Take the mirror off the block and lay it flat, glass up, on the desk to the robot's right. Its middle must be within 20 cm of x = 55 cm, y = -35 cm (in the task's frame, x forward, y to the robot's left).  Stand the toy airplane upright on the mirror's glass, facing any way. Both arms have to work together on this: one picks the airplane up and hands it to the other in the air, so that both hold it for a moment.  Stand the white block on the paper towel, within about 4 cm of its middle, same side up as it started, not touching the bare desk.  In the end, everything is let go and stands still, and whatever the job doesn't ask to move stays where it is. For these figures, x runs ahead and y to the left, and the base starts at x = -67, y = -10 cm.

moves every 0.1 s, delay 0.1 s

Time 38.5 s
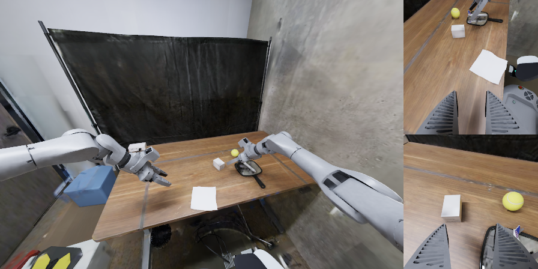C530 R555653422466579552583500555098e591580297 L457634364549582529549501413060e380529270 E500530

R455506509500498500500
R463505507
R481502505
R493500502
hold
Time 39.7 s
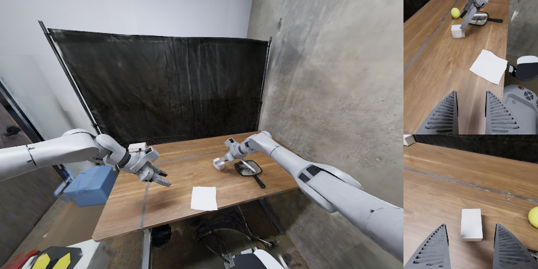C530 R538656426465579551582499557099e578579303 L457634364549582529549501413060e380529270 E500530

R493524507
R493523508
R494517506
R494510504
R496506502
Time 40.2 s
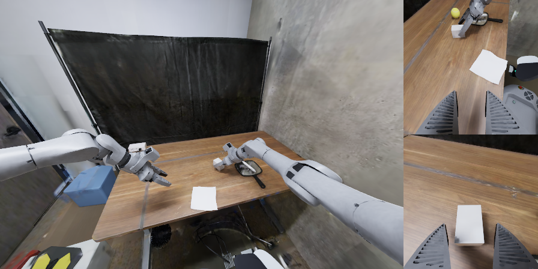C530 R536667429466579551582499557099e570578306 L457634364549582529549501413060e380529270 E500530

R497504501
R498502500
hold
hold
hold
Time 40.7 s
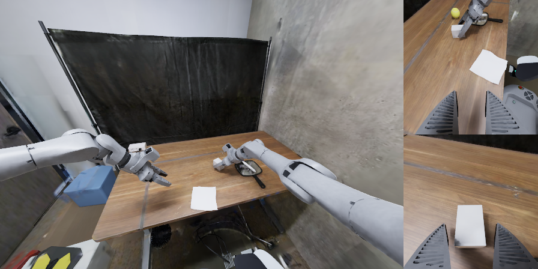C530 R535669430465579551582499557099e567577307 L457634364549582529549501413060e380529270 E500530

R499500500499500500460
R499500500500500500460
R499499501500500500460
R500501499500500500460
R501500500500500500460
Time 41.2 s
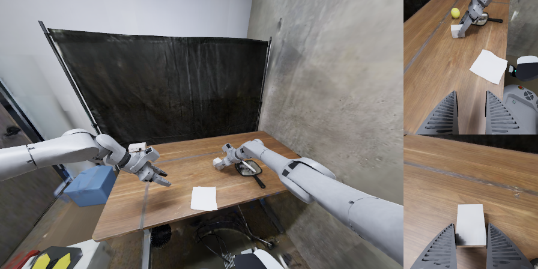C530 R535669430465579551582499557066e567577307 L457634364549582529549501413060e380529270 E500530

R500500500500500500460
R500492500
R500482500
R497471492
R494466483499499501490
